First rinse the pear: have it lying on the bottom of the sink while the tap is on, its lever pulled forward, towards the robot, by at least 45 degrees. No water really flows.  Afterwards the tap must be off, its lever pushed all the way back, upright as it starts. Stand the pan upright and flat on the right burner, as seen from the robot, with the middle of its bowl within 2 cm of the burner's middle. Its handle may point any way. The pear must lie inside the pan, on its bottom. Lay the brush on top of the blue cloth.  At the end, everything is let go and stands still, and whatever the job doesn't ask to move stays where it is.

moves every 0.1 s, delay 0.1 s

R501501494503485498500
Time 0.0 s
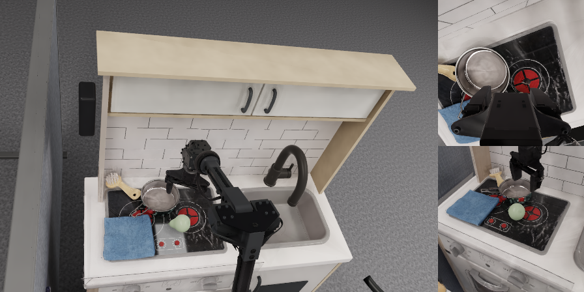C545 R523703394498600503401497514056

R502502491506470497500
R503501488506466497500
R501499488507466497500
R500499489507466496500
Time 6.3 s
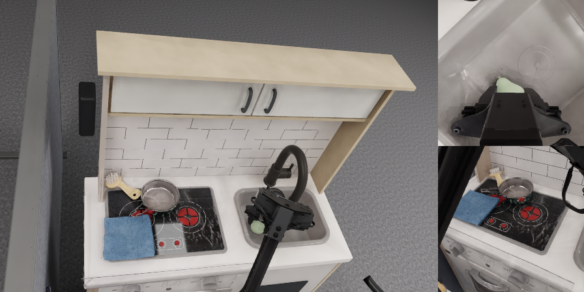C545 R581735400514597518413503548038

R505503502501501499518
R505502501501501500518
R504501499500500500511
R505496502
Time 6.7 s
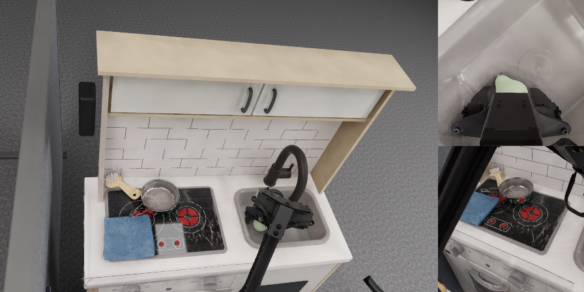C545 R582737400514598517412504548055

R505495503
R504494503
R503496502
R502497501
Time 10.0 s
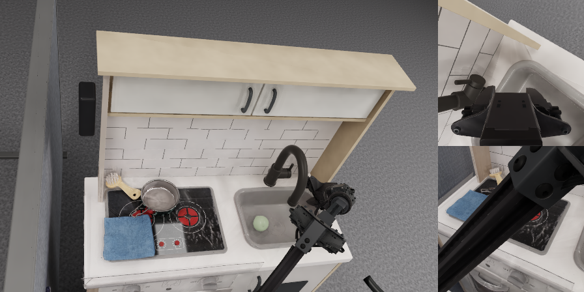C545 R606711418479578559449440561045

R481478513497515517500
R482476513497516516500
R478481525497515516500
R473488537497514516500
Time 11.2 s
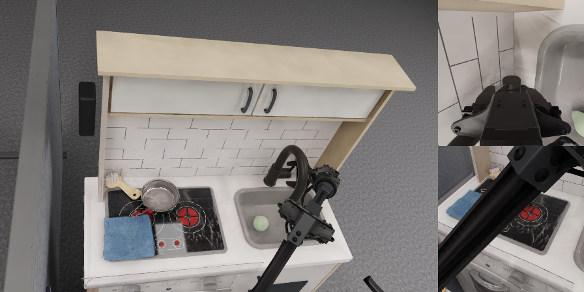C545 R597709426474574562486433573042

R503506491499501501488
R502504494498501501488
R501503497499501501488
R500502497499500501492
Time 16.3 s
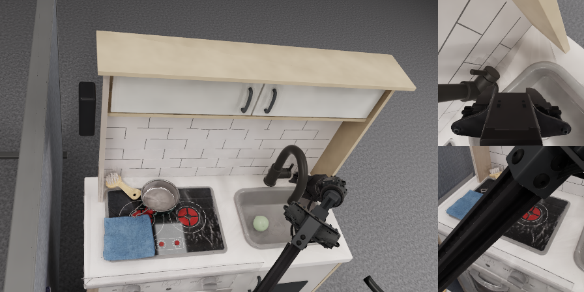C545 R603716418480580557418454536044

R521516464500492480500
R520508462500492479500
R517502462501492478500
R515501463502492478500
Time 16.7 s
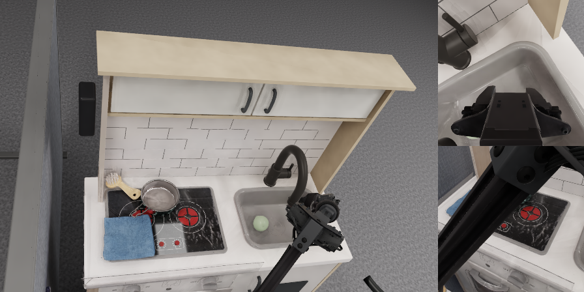C545 R605723407494583555403482517044

R504503463499494481500
R496503463496497483500
R478500468492501487500
R462497474489505491500
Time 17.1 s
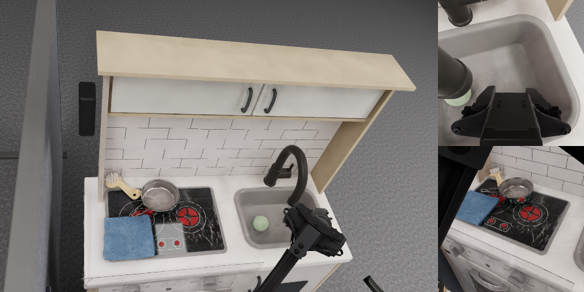C545 R599725394513587548401508512044

R455485483488500495500
R471483492492497498500
R475476490491499498500
R470468482485502502500
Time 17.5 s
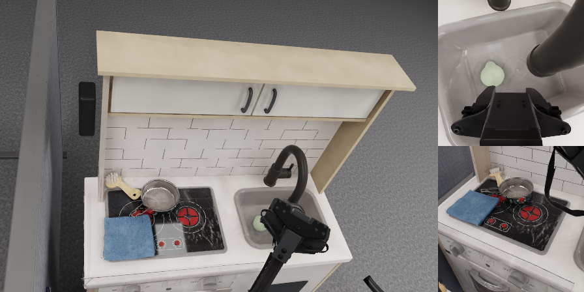C545 R586720390515592536401512511044

R465456484484500503500
R457459494488501504500
R449469500490502505500
R442484506493503504494
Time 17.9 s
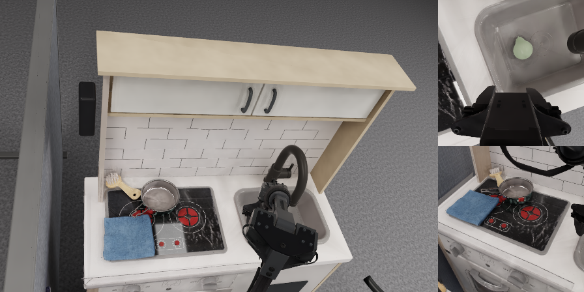C545 R566707386507599513401505512044

R439495511495505503494
R437501512494505503495
R437503512494506503500
R441506510493506503500
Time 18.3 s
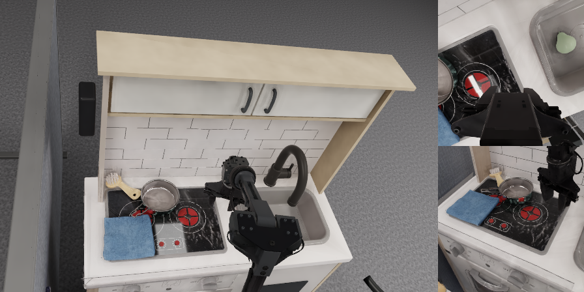C545 R540704391504600508403502522037

R445507509493506502500
R461506507495505502500
R475506505496503502500
R493504502497503500500
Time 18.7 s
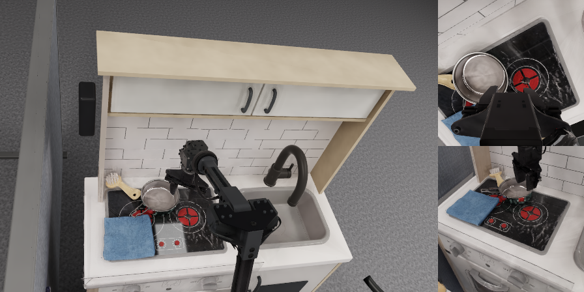C545 R521704394500600502404500527037

R504504501
R509503501499503500500
R511502501499503500500
R511502501499503500500
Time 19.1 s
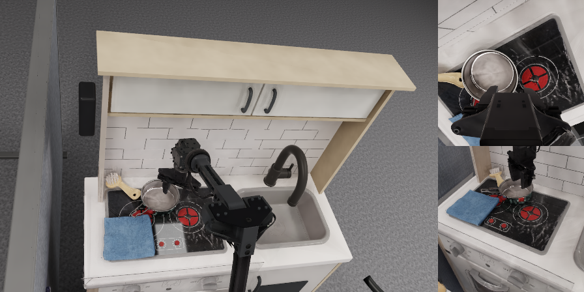C545 R519705394500600501404500526037

R511502501499503500500
R508502501
R507501501
R505501501
R503500500
hold
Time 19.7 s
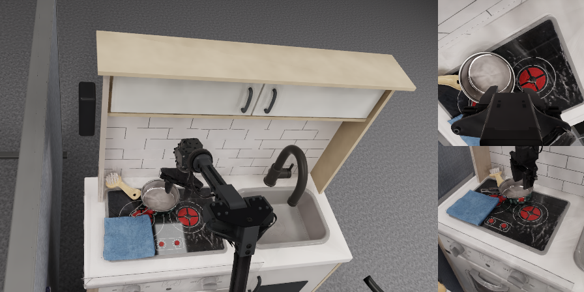C545 R521705395500600501404500528037

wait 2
R500515500
R500530500
R500529500
R500524497
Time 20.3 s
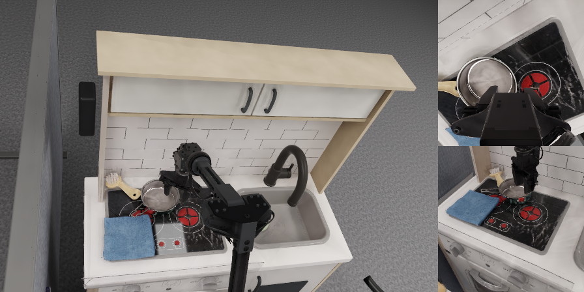C545 R520712396500600501404500528037

R500514499
R500509499
R500506499500500500463
R500503499500500500463
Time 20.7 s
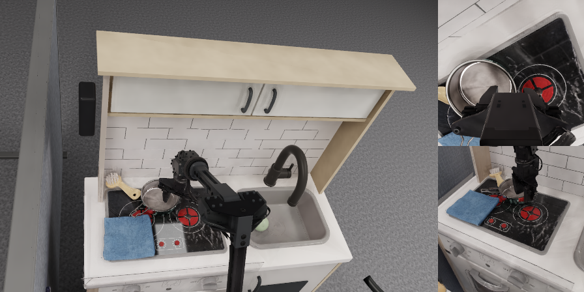C545 R520716396500600501404500528021

R500501499500500500479
R499501500500500500494
R499501500500500500494
R500501500500500500494
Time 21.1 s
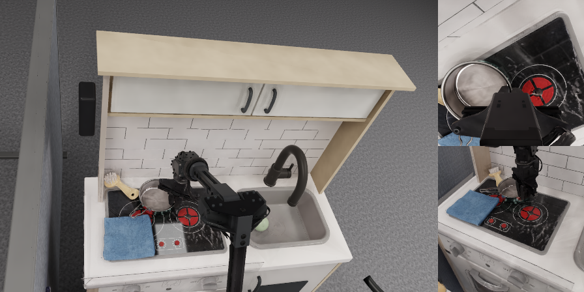C545 R521716396500600501404500529006

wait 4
R499493502
R499485504
R499475503
R499467502
R520474495
R541482487504500501494
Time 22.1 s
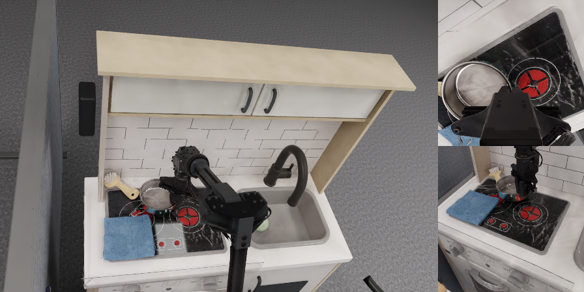C545 R522710394501600498404501528006

R553487481502502500494
R556490480501503500494
R535504491503503500494
R515519499503503500494
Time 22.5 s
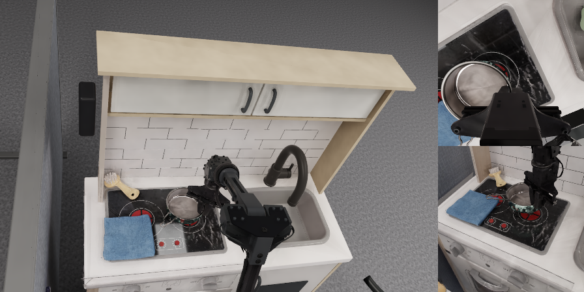C545 R541709387500600499405500530006

R504521500
R500517498
R499511500
R499507501
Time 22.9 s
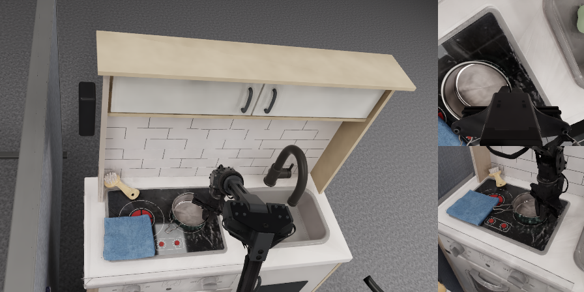C545 R541716388500600500405500531006

R499503500500499500522
R499501500500499500522
R498501499500499500515
R498499500
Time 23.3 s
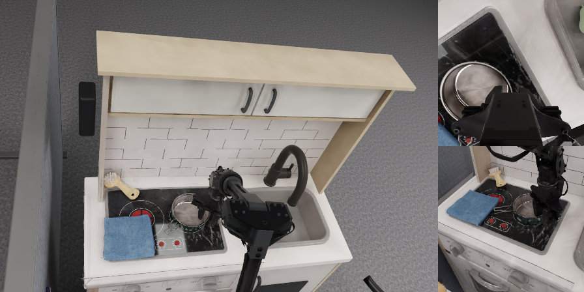C545 R541717388500600501405500531027

hold
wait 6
R500493502
R500485504
R516473505503502498500
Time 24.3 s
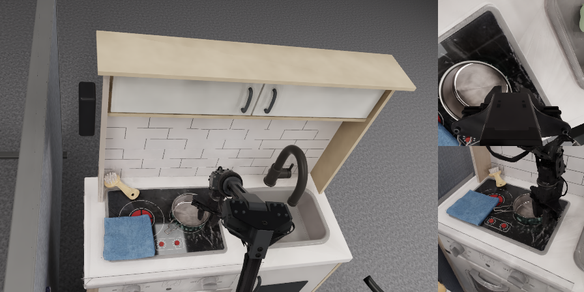C545 R541717386500600497405501530027

R531463507507504496500
R552470509512507493529
R569483510514510491529
R572500511512511492515
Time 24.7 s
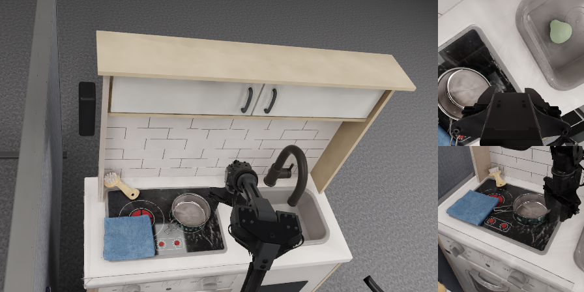C545 R556707390507599510407503536054

R570512511510510493500
R552529512505506496500
R536547512500504499500
R522543510
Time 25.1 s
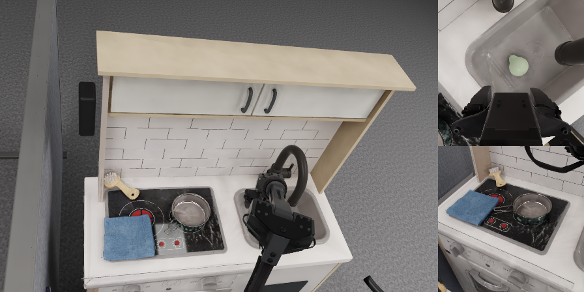C545 R576718397514597520410504544055

R515533506
R510516504
R505505502
R504500501
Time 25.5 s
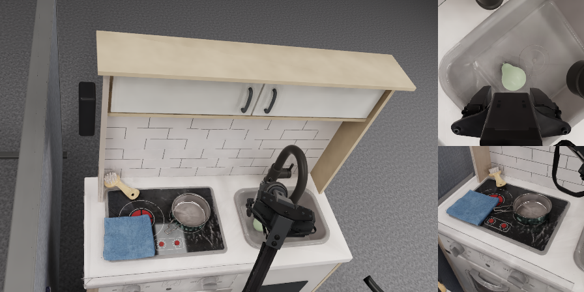C545 R579724398513597518410504544055

R504499501
R503499501
R503499501
R503499501
R502500501
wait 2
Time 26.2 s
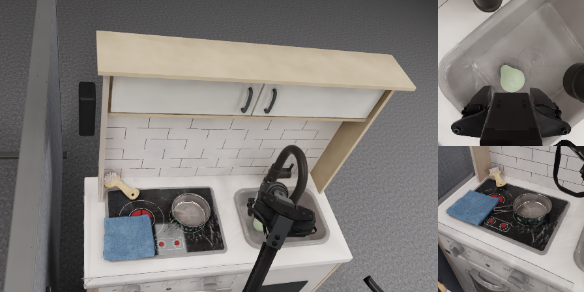C545 R579724398514597519410505544055

hold
R502515503
R505529506
R504530503
R502524500
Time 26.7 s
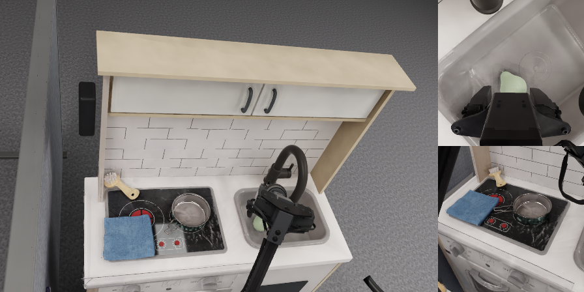C545 R581732400514597519410505543055

R502515501
R502509501
R501505501500500500494
R501501500500500500494
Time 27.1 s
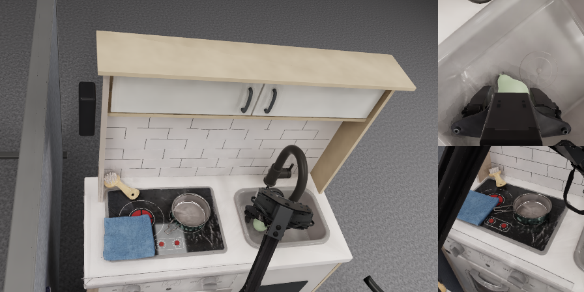C545 R581736401514597518410505543052

R500500500500500500488
R500500500500501500488
R500500500500501500488
R500500500500500500488
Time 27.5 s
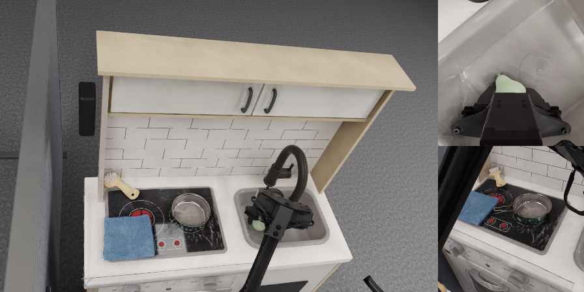C545 R581736401514597518410505543040

R500500500500500500488
R500500500500500500488
R500500500500500500494
R500500500500500500494
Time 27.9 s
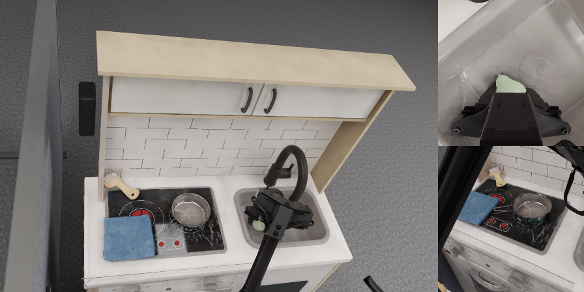C545 R581736401514597518410505543039

R500500500500500500494
R500500500500500500504
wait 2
R497478497
R494456494
R488442488
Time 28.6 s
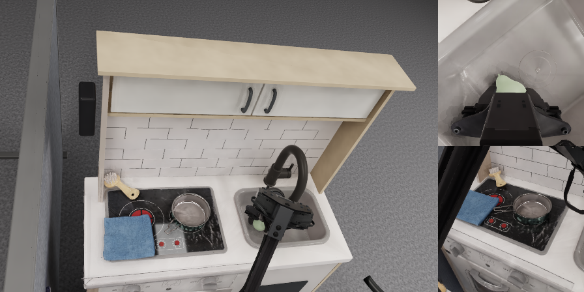C545 R581730400515597518410506544039

R484437485
R471440485
R460444488
R443465493500493502500
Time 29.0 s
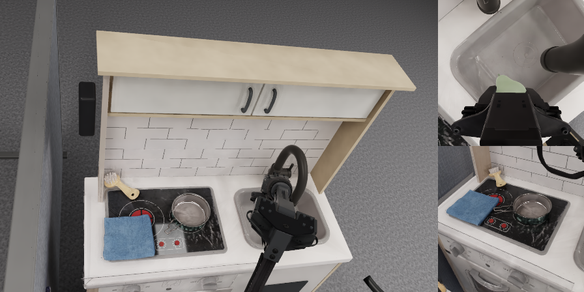C545 R574708393515597518411506546039

R432484497497487504500
R426497497495485504500
R423501497495485505500
R423503495494485505500
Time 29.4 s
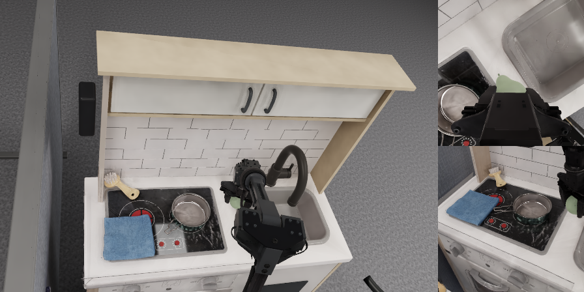C545 R547704392508599514404504529039

R424503495494485505500
R450520495496490504500
R475535497499495502500
R490534495
